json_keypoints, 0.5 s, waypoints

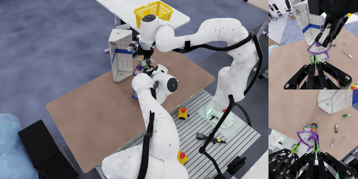R 395 -20 303, 4 -1 -100, 57 -82 3, 8. L 352 51 284, 79 -12 -60, -15 -99 1, 7. Camera -274 578 1171, 50 -38 -78, -60 -80 0
{"right": {"points": [390.4, -18.2, 422.7, 387.3, -8.6, 302.3, 403.1, -31.1, 303.3]}, "left": {"points": [257.1, 65.5, 356.1, 349.8, 37.6, 283.8, 353.8, 64.5, 283.7]}}

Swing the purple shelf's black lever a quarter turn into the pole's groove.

{"right": {"points": [385.5, -7.1, 422.2, 387.0, 5.6, 302.1, 393.8, -21.8, 302.6]}, "left": {"points": [257.3, 65.5, 356.1, 350.3, 41.2, 283.6, 353.3, 61.0, 283.5]}}
